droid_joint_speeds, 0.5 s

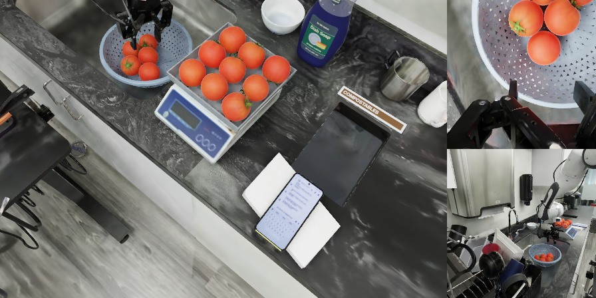R joints 6 38 -28 -118 21 141 70, 494 -218 23, -18 0 -98, 94 -28 -17, 64. Camera 135 -717 672, 35 22 -91, 63 -78 6

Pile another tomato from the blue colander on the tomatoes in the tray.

[0.00, 0.09, 0.03, 0.03, 0.06, 0.03, 0.08, 0.27]
